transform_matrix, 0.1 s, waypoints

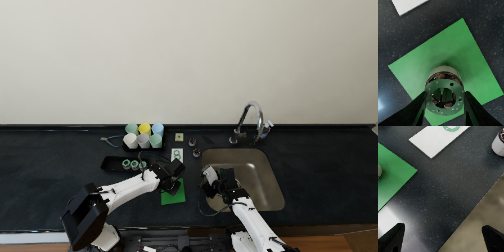R 248 -142 84, 49 50 -72, 71 -70 -1, 74. L 233 26 65, 18 -11 -98, -50 -87 0, 38. Camera -42 -38 849, 66 -3 -75, -2 -100 2
right matrix: 0.505 0.714 0.485 0.248 0.509 -0.701 0.501 -0.142 0.697 -0.006 -0.717 0.084; gripper: 0.074
left matrix: 0.849 -0.496 0.184 0.233 -0.485 -0.868 -0.105 0.026 0.212 0.000 -0.977 0.065; gripper: 0.038

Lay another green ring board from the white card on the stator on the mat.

right matrix: 0.496 0.716 0.491 0.248 0.514 -0.698 0.498 -0.143 0.700 0.005 -0.714 0.085
left matrix: 0.855 -0.488 0.177 0.233 -0.477 -0.873 -0.104 0.026 0.205 0.004 -0.979 0.065; gripper: 0.068
